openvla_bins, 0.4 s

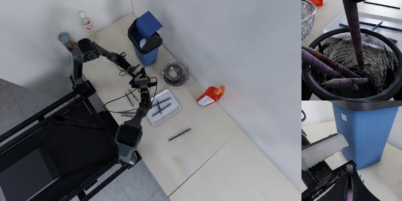R -49 -161 818, -10 -86 51, 99 -10 3, 7. L -55 -138 912, 72 65 25, -61 76 -21, 86. Camera 911, 0 -26 -97

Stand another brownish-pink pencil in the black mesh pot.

128 132 144 128 127 128 0 128 128 128 128 128 128 178
